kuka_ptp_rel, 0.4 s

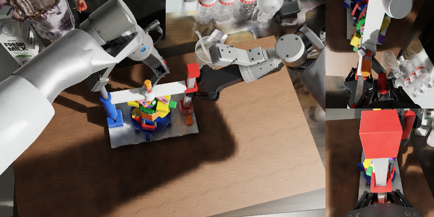R joints 49 47 -58 -69 37 1 68, 470 -120 219, 4 87 -49, 100 -4 1, 14. L joints -111 8 120 -64 97 -46 40, 511 -59 309, 9 -35 -93, 97 25 0, 19. Camera 169 19 1042, 31 -7 -95, -23 -97 0

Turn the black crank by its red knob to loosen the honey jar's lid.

R: GRIP(2.7)
L: PTP_REL {A1 -0.73, A2 2.31, A3 -2.48, A4 -7.32, A5 -3.82, A6 -2.68, A7 -7.03}
L: GRIP(5.7)
